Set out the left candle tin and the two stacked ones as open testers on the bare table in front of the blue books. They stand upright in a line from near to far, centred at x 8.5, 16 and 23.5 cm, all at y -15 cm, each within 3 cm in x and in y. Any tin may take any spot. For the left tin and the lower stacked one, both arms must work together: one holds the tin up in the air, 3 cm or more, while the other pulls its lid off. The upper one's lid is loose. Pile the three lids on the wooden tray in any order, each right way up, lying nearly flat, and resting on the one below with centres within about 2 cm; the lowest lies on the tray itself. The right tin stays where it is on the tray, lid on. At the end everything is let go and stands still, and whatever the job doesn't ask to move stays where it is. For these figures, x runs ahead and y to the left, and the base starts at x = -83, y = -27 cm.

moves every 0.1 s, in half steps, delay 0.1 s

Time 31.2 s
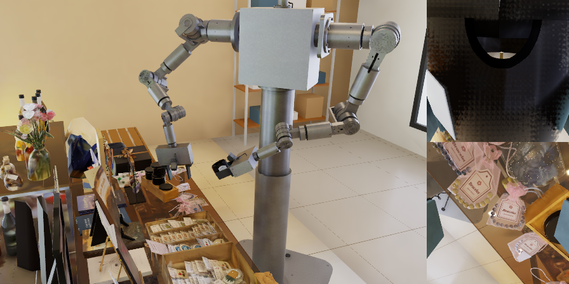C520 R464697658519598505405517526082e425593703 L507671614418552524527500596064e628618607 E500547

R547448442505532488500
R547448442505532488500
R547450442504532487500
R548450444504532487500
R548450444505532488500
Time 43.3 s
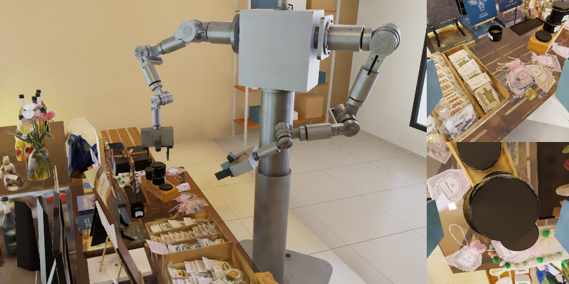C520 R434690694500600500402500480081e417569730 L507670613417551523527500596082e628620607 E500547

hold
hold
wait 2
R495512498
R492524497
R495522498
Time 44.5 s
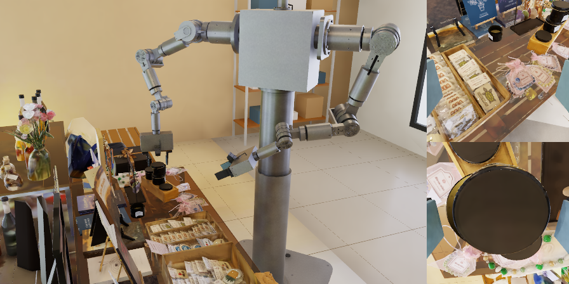C520 R433697695500600500402500478081e418572729 L507670613417551523527500596082e628620607 E500547

R500504500500500500474
R500500500500500500474
R500500500500500500487
R500502500500500500492
R500502500500500500492
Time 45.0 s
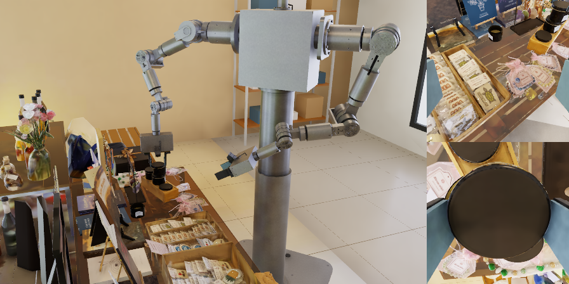C520 R433698695500600500402500478064e418573729 L507670613417551523527500596082e628620607 E500547

R500500500500500500492
R500492500
R500486500
R511478483
R522474468e489498483
R530468453e491502478
R533464445
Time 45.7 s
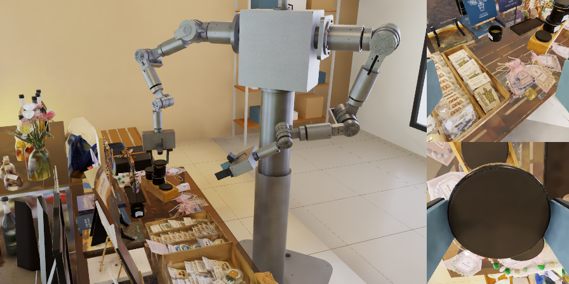C520 R437693691500600500402500478064e417572727 L507670613417551523527500596082e628620607 E500547

R533464447
R534468451
R518484473
R504496491
hold
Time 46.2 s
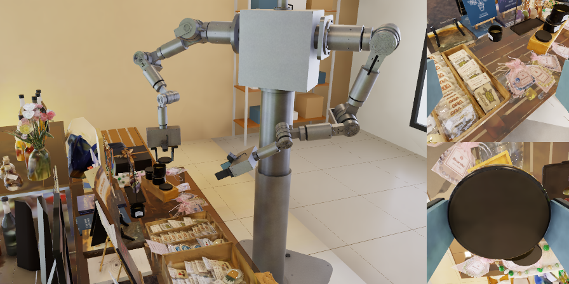C520 R444686681500600499402500478064e417575723 L507670613417551523527500596082e628620607 E500547

hold
R500514496e505512497
R498544487e516536492
R500578482498498501490e531562486
R508598485e545576486
R514600493e553576489
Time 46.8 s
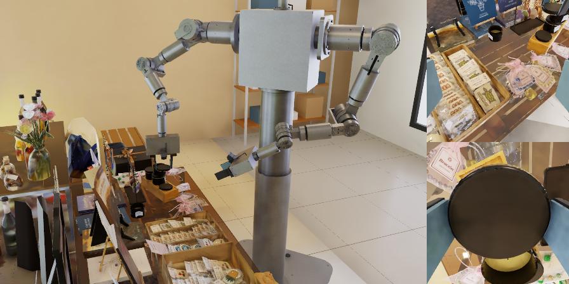C520 R442697678499600499403499478064e421582722 L507670613417551523527500596082e628620607 E500547

R518586500502502499490e549564491
R516554505e536540495
R510520502e515516499
R503504501
hold
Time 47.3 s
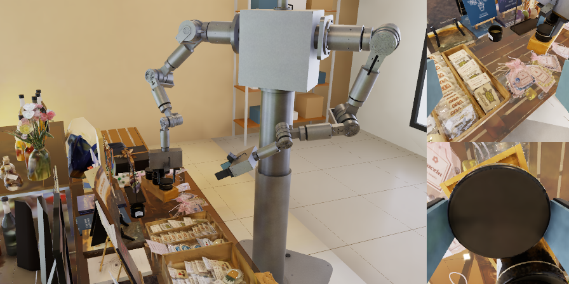C520 R445712678499600500402499478064e430594720 L507670613417551523527500596082e628620607 E500547

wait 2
R497510508
R495518516
R496514513
R500512504e486496478
R500516500e485498472
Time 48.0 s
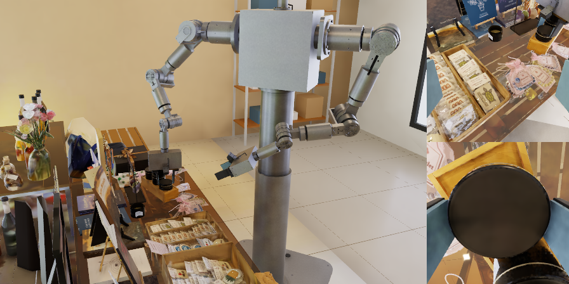C520 R445715681500600500402500479064e430594720 L507670613417551523527500596082e628620607 E500547

R492512497
R499510498
R502506499500502500518
R500502500499502498518
R500500500500500500510
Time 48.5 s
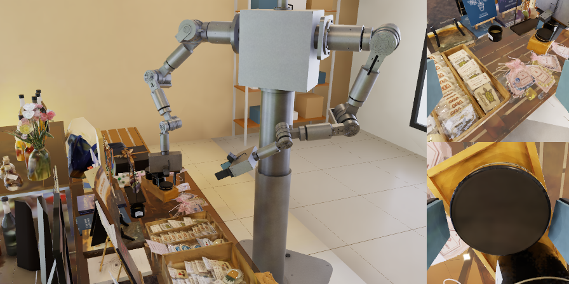C520 R444717681500600500402500479077e429595717 L507670613417551523527500596082e628620607 E500547

hold
hold
hold
R499480503
R499462503
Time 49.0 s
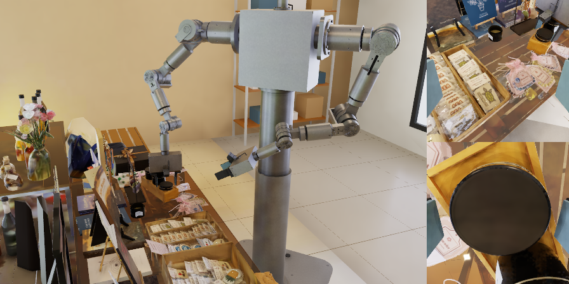C520 R445716680500600500402500479081e428593718 L507670613417551523527500596082e628620607 E500547

R496436505e464456514
R496416506e459442517
R481434525500512500500
R475458544500526500500
R473466557502530499500
